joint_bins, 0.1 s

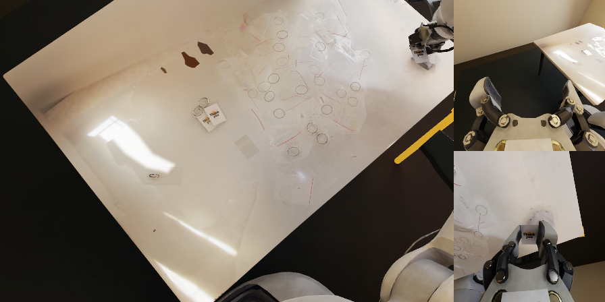R joints -142 21 115 -44 25 -8 67, 390 -717 60, 19 -10 -98, -42 -91 1, 30. L joints 100 -56 -152 -121 1 -30 -80, 357 446 318, 89 -37 -26, -39 -92 0, 126. Camera 191 10 1061, 24 -18 -95, -59 -81 0

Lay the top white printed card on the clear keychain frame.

138 124 126 115 121 134 130 46 128 128 128 128 128 128 128 255
